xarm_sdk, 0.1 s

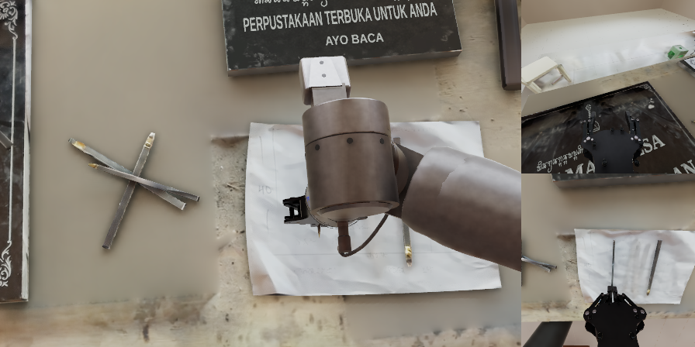R 271 -256 46, 0 0 -100, -3 -100 0, 3. L 475 342 138, 80 -20 -57, -26 -96 -2, 70. Camera 150 -172 757, 24 -3 -97, -6 -100 1
right.set_servo_cartesian([271.0, -256.1, 45.6, -179.9, 0.2, -1.8])
right.set_gripper_position(38)
left.set_servo_cartesian([474.8, 342.1, 137.9, -177.6, -55.5, -17.2])
left.set_gripper_position(850)

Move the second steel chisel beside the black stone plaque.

right.set_servo_cartesian([283.9, -257.2, 46.7, -175.1, -0.2, -1.9])
right.set_gripper_position(0)
